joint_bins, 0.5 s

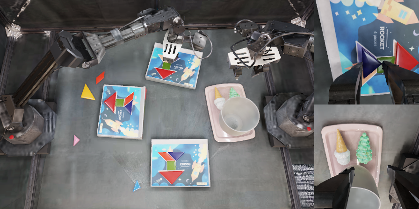R joints -34 -21 40 0 71 50, 127 -281 143, -2 -2 -100, 9 -100 2, 45. L joints 29 53 -49 -5 83 42, 256 -49 50, -7 -6 -100, -97 25 5, 28. Camera -279 25 918, 37 -1 -93, -3 -100 0

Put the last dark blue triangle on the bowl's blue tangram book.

128 128 128 128 128 128 187 128 129 130 128 124 129 70
